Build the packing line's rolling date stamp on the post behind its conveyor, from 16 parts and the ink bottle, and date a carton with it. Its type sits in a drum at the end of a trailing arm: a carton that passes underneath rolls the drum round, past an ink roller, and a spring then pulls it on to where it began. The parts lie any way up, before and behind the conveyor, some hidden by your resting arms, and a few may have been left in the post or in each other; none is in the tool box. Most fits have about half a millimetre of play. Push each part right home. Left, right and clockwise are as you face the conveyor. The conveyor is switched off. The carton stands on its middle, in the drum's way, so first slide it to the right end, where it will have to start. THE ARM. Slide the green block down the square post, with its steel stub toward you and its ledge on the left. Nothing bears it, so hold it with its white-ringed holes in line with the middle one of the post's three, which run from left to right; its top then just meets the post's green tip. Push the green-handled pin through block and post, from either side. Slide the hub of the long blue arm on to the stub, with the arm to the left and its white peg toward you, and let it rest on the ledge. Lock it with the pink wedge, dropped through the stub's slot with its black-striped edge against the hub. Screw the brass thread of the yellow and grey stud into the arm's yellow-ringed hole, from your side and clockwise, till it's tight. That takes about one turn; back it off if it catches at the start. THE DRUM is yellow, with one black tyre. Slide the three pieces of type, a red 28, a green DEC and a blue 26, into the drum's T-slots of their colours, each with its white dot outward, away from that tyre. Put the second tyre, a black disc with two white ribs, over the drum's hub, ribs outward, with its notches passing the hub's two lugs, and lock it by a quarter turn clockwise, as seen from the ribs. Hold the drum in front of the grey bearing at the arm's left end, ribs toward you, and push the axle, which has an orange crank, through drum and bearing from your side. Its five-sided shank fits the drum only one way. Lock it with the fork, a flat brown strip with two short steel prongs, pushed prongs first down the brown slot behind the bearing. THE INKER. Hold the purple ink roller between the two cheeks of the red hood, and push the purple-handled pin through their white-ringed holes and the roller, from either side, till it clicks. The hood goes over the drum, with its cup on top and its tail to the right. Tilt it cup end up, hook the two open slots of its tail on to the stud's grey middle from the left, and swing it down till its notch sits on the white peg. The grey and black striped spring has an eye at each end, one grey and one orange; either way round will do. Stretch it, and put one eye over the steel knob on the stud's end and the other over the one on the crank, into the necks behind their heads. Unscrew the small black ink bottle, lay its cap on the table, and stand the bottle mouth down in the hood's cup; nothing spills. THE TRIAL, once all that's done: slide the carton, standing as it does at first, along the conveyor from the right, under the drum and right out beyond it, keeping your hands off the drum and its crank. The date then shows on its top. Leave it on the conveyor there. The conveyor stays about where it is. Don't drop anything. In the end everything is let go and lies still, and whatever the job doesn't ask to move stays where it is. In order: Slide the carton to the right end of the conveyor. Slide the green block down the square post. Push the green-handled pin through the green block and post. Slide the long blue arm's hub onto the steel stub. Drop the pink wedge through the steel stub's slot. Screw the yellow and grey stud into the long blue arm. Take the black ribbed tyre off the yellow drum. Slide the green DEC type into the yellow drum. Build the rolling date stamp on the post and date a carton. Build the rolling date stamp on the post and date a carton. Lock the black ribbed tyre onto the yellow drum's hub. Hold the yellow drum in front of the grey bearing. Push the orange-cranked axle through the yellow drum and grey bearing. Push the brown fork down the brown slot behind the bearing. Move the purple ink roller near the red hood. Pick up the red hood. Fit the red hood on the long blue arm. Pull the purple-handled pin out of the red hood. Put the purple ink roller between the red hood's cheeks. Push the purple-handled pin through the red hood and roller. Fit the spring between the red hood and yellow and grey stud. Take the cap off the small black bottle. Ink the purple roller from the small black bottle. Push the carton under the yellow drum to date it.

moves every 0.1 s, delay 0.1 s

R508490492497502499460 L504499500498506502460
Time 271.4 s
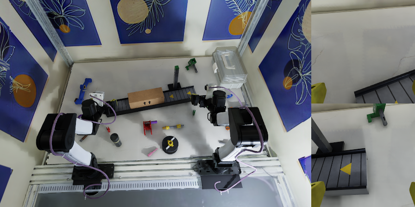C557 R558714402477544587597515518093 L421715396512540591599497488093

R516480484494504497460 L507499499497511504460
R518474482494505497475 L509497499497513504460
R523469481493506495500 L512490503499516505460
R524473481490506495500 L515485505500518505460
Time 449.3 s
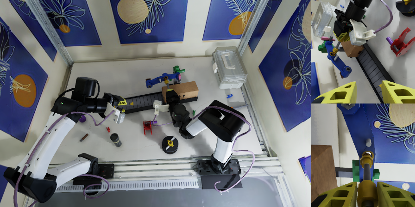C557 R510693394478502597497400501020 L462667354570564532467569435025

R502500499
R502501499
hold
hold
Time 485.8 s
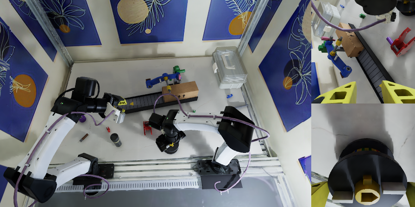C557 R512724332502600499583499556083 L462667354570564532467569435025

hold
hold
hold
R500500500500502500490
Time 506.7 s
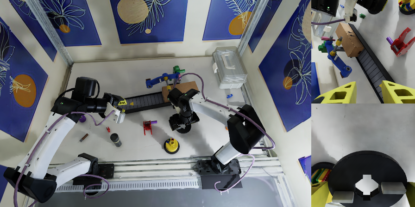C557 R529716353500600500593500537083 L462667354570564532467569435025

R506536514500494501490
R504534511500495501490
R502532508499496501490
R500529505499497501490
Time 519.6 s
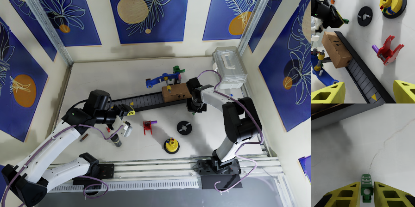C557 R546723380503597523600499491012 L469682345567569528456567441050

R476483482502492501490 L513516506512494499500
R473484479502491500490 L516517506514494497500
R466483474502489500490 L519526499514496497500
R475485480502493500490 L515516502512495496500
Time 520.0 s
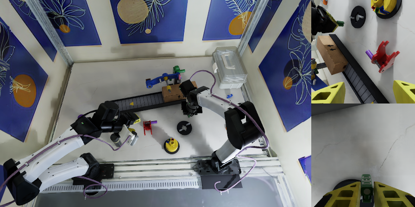C557 R537719374500597523600499504012 L474692341565569531452570447050

R478486480503494500490 L515511506513494494500
R477485479503493500490 L518511505514494491500
R470482474504490500490 L521520498514495491500
R478484481504494500490 L516512501511494491500
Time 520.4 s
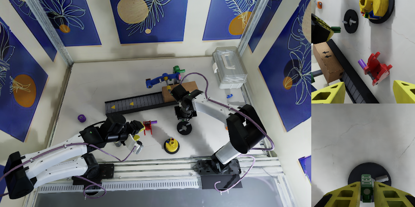C557 R528717366496598522599500516012 L478703337565567535450573453050

R480484482504495500490 L517505505511493489500
R478483481504494500490 L518504507511493488500
R471481475505491500490 L519512502510494489500
R479483483505494500490 L515506503508494490500
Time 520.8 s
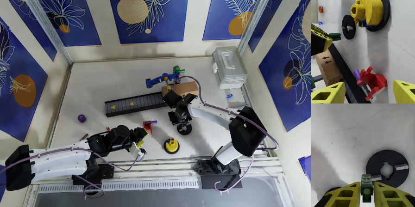C557 R520715358494598521596500528012 L482710334568562539453578459050

R481484483505495500490 L511494509507493490500
R481484482505495500490 L508483513506493489500
R477484479505493500490 L507482511505494491500
R481485484505495501490 L504488508504495494500
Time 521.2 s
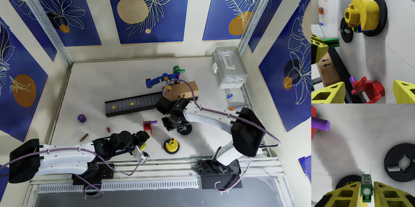C557 R512712350492598521592500539012 L485714333569558542456581461050

R491495489505499501490 L502491507503496495500
R498503491504501500490 L502493506502497496500
R500507490504501500490 L501496503501498497500
R502509490504501499490 L500498502
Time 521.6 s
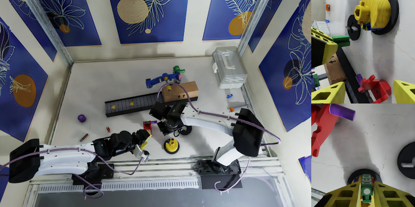C557 R508711345490597521590500544012 L486711335571554545460583462050

R502509493504501500490
R501506498505502502490
R501506500505503503490
R501505500505503503490
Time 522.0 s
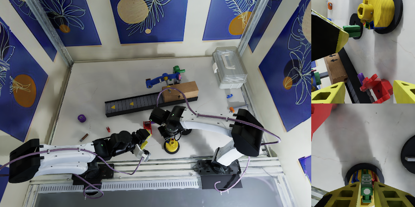C557 R509714342493598519589498545012 L486711335571553546462584462050

R499505499505502503490
R499504500505502503490
R499502501506502503490
R498499502506502503490
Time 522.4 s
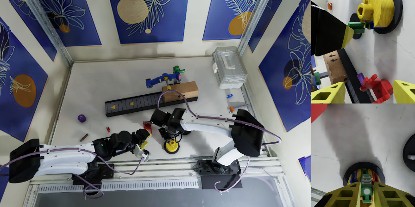C557 R510717340493598519589498545012 L486711335571553546462584462050

R498498503505502503490
R498498503505502503490
R499498503505502502490
R499498502504502502490
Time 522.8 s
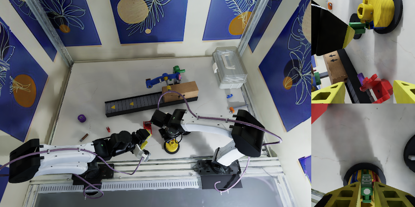C557 R510717341492597521589498545012 L486711335571553546462584462050

R499498502503502501490
R500500502
hold
hold
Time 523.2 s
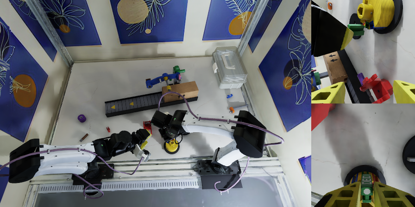C557 R510716341491597524590498543012 L486711335571553546462584462050

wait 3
R500503499
R501506499498499500490
R501507499
R500505500
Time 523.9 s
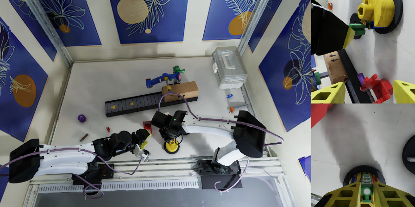C557 R510717341491597524590498543012 L486711335571553546462584462050

R499503500
R499502500
R499502500
R500502500
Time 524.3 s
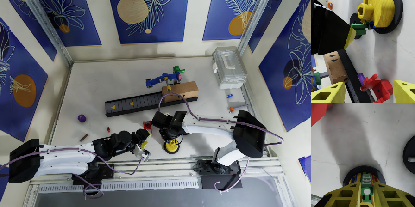C557 R510717341490597524590498543012 L486711335571553546462584462050

R499502499
R499502498
R499502499
R500502499
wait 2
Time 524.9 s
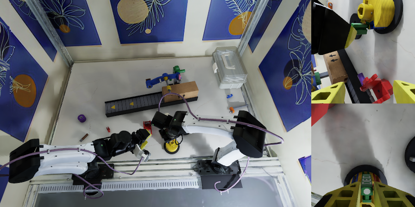C557 R510718341490597523590499544012 L486711335571553546462584462050

hold
hold
hold
hold
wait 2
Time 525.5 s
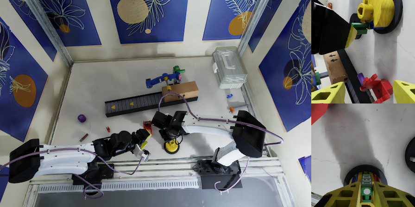C557 R510718341490597523590499544012 L486711335571554546462584462050

hold
R500500501
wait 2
R500501501
R499502500
R500502500
R500505500
R500508500
R500508500
R500508500
R500508500
R500508500
R500508500
R500508500
R500508500
R500508500
R500500500
R501492500
R498487505
R496481509
R496484507
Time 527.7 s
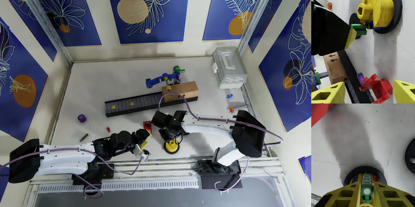C557 R509717342490597523590499544012 L485711335571554546461584462050

R498492500
R503500494
R504503492
R505506492
R506507491498500497490
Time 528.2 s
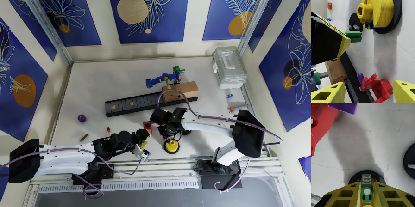C557 R508715344488596524590500543012 L485711335571554546461584462050

R505505492
R502502493
R502502493
R502502494
R502502494
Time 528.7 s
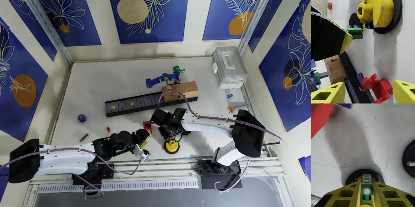C557 R509716343490597523590499543012 L485711335571554546461584462050

R503502494
R503502496
R503501497
hold
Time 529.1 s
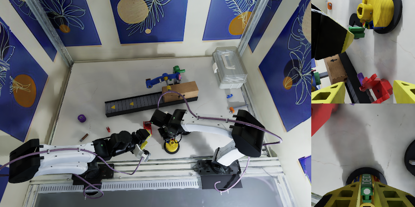C557 R509716342490597523590499544012 L485711335571554546461584462050

R502500499
hold
hold
hold
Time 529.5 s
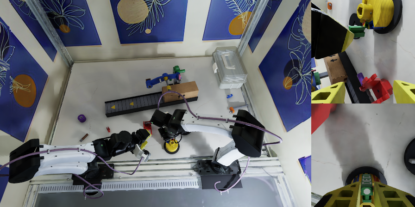C557 R509717342490597523590499543012 L485711335571554546461584462050

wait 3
R500502499
R501505498
R502505498
R500503500
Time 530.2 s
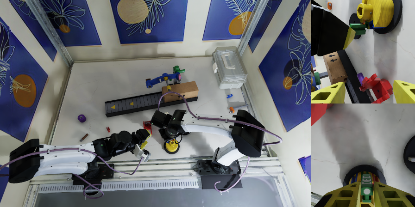C557 R510718341492597522590498544012 L485711335571554546461584462050

R497500501
R498500501
R498500501
R498500501
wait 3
R499494501
R500488500500500501490
R500484502
R498479504
R496482507
R492485510501500503490
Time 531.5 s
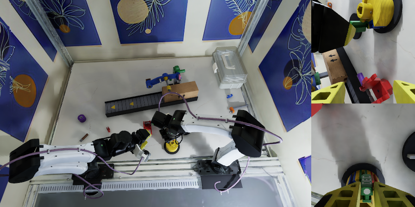C557 R511717340493597521590497544012 L485711335571554546461584462050

R492489510501500504490
R493492507501500503490
R494495505501500503490
R495497503501500503490
R496500501
R496501502
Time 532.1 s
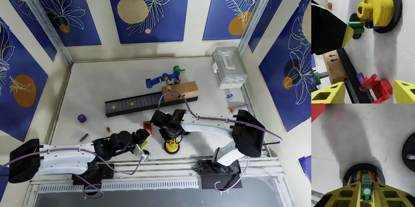C557 R510717341493597521590497543012 L485711335571554546461584462050

R496499503501500503490
R494497503501500503490
R494496503501500503490
R494496503501500503490
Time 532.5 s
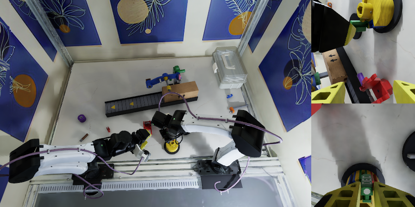C557 R511718340493598521590497543012 L485711335571554546461584462050

R494496503501500503490
R495496503501500503490
R496496503
R497496502
R498497502
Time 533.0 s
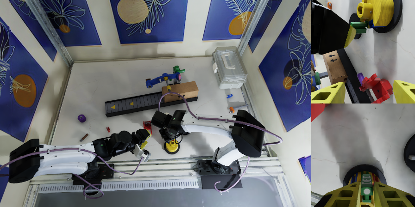C557 R510718341492597521590498543012 L485711335571554546461584462050

R498497502
R499497502
R499497501
R499497501
R498497501
R499497501
R499498501
R499498501
R499498500
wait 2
R501501501
R502504501500501501490
R502504500
R503504500
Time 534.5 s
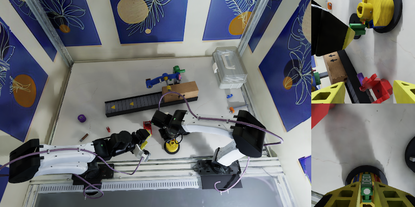C557 R509717341489597522590500543012 L485711335571554546461584462050

R504505499
R505506499
R505507499
R505507499
R505507499
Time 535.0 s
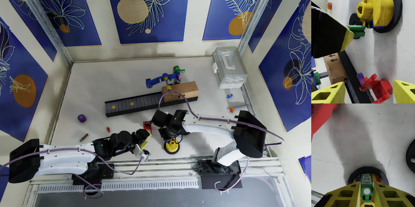C557 R509716341488597522590501543012 L485711335571554546461584462050

R505506498
R504504499
R502502499
hold
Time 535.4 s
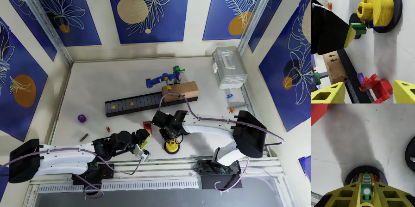C557 R510718341489597522590500543012 L485711335571554546461584462050

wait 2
R500501499
R500502498
R499502498
R499503498
R499505499
R500508499
R500508499
R499508499
R499508499
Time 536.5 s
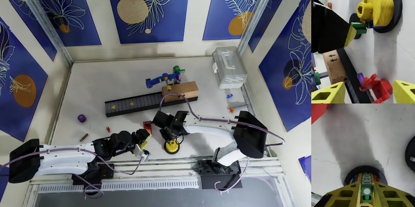C557 R510718341488597522590501543012 L485711335571554546461584462050

R499508498
R499508498
R499508499
R500508499
R500508499
R500500499
R500492500
R498486504
R495480508
R495484507
R498494501
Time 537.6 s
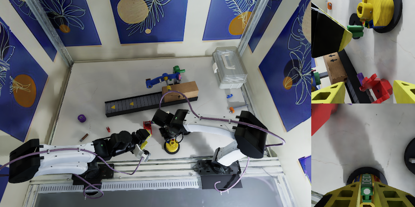C557 R509715342487596523591502542012 L485711335571554546461584462050

R503504495498498496490
R504507493498498496490
R505509493498498496490
R506511492498498496490
R505509493498498496490
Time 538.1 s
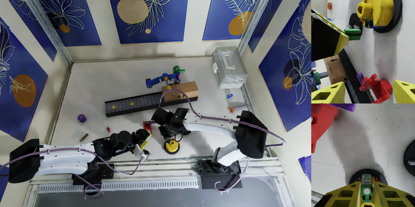C557 R509715343487596523591502542012 L485711335571554546461584462050

R502506494499498497490
R500503496
R500503496
R500503496
R500503496
R500503496
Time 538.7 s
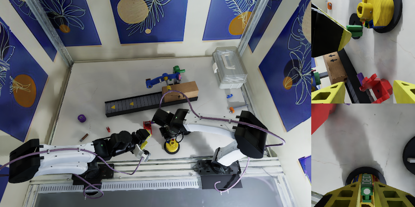C557 R510716342488597522591501542012 L485711335571554546461584462050

R501503497
R501503499
R502503500
R502502500
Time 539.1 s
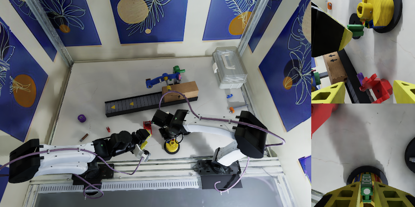C557 R509716341488597522590501543012 L485711335571554546461584462050

R502501500
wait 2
R502503499
R502505499
R503506498
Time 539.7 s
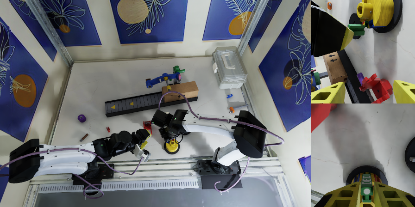C557 R510717341489597522590501543012 L485711335571554546461584462050

R502505498
hold
R498500501
R498500501
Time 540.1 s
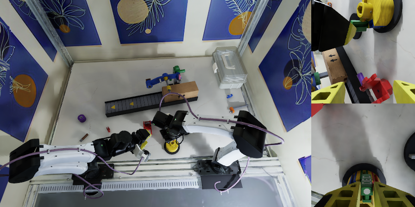C557 R511718340491597521590499544012 L485711335571554546461584462050

R498500501
R498500501
R498500501
R498500501
R499494501
R499487501500500500490
R500483502
R499479504
R496483507501501501490
R494488509
R495492509501502502490
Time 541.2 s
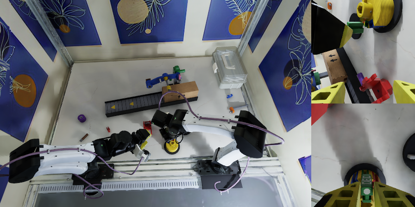C557 R510716340490597521590499544012 L485711335571554546461584462050

R496495507
R497497504
R498500502
R499502500
R500503501
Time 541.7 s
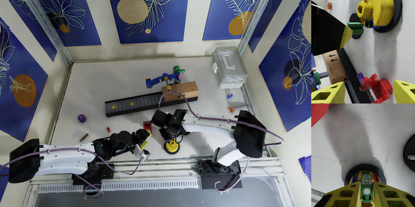C557 R510716341491597521590499544012 L485711335570554546461584462050

hold
R497499502
R496497503
R497497502
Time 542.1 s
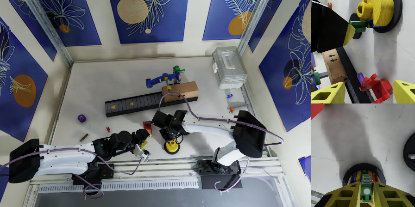C557 R511717340491597521590499544012 L485711335570554546461584462050

R498497502
R498498502
R498498502
R499498502
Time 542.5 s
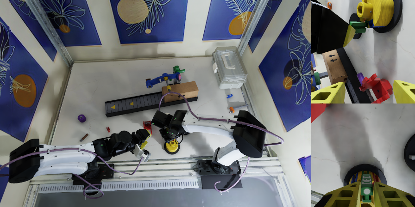C557 R510717340490597521590499543012 L485711335570554546461584462050

R499498501
R499498501
R499498501
R499498501
